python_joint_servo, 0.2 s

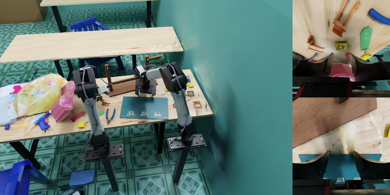R joints 27 118 79 -27 17 34, 405 -55 17, 47 -9 -88, -18 -98 0, 87. L joints 9 116 84 -60 0 88, 354 323 42, -3 -1 -100, -98 -20 3, 58. Camera -539 74 974, 69 -10 -72, -14 -99 0
right.servo_j([0.478, 2.064, 1.373, -0.476, 0.300, 0.600])
right.gripper.move(0.087)
left.servo_j([0.164, 2.022, 1.459, -1.043, 0.005, 1.533])
left.gripper.move(0.058)

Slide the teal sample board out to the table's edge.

right.servo_j([0.522, 1.999, 1.282, -0.465, 0.308, 0.655])
left.servo_j([0.165, 1.979, 1.474, -1.075, 0.004, 1.534])
